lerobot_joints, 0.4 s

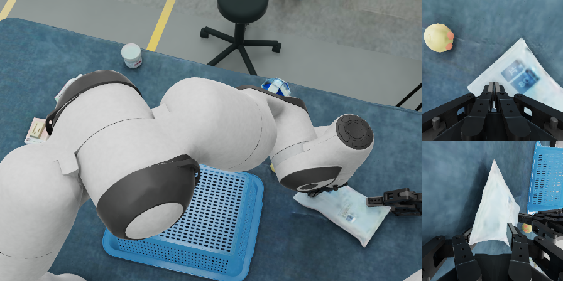R joints -35 36 -3 -119 39 105 62, 395 -385 34, -11 82 -57, -8 56 82, 39. L joints -38 38 -13 -109 14 145 -123, 393 -234 31, 0 0 -100, 31 -95 0, 1. Camera 18 -76 1033, 40 10 -91, 24 -97 0
{"right_j1.pos": -34.5, "right_j2.pos": 36.5, "right_j3.pos": -3.1, "right_j4.pos": -118.6, "right_j5.pos": 38.7, "right_j6.pos": 104.8, "right_j7.pos": 61.6, "right_grip.pos": 46, "left_j1.pos": -38.3, "left_j2.pos": 37.8, "left_j3.pos": -12.8, "left_j4.pos": -109.2, "left_j5.pos": 13.8, "left_j6.pos": 145.1, "left_j7.pos": -122.9, "left_grip.pos": 1}

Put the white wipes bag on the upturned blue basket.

{"right_j1.pos": -34.7, "right_j2.pos": 36.0, "right_j3.pos": -2.6, "right_j4.pos": -119.0, "right_j5.pos": 38.7, "right_j6.pos": 103.4, "right_j7.pos": 61.8, "right_grip.pos": 0, "left_j1.pos": -38.3, "left_j2.pos": 38.5, "left_j3.pos": -12.7, "left_j4.pos": -108.9, "left_j5.pos": 13.9, "left_j6.pos": 145.6, "left_j7.pos": -122.4, "left_grip.pos": 0}
